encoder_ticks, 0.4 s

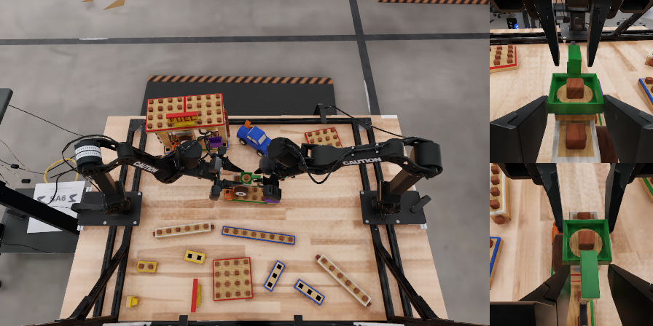R joints -10 94 59 -10 -3 -3, 69 -24 146, 6 71 -70, 100 -9 0, 27. L joints 19 100 31 52 25 7, 74 36 132, -10 -96 -27, -99 10 0, 39. Camera -296 6 1050, 42 1 -91, 0 -100 -1
1937,3113,2719,1936,2009,2008,27,2266,3182,2401,2639,2328,2124,39

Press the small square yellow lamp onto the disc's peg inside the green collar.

1937,3118,2719,1940,2008,2009,0,2267,3182,2401,2639,2327,2124,25
